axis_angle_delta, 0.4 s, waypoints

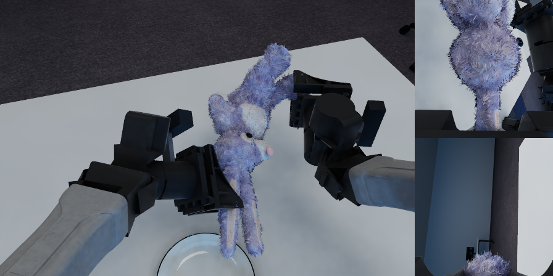R 447 -232 198, 90 -44 -7, -11 -7 -99, 50. L 236 -27 155, 13 -82 -56, -35 -56 75, 25. Camera 4 76 645, 61 -16 -78, -26 -97 0

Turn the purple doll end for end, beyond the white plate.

right position: -8.7 -8.9 -0.1; rotation: 0.04 -0.05 -1.00 33.9; gripper: 1.1
left position: 5.0 0.4 -0.4; rotation: -0.06 -0.05 -1.00 31.1; gripper: 0.0
